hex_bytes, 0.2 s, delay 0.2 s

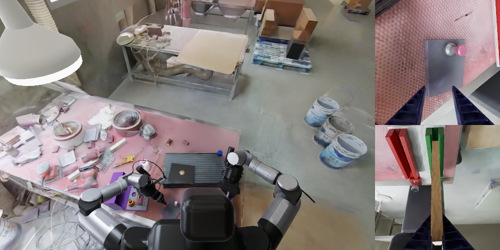R 236 1029 323, -19 83 -53, 95 1 -32, 13. L -129 1162 361, 51 85 -13, 69 -50 -53, 41. Camera 1234, 1 75 66, 100 -2 0

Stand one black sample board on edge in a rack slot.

7FE804801800800800FFF80080080080080080096E
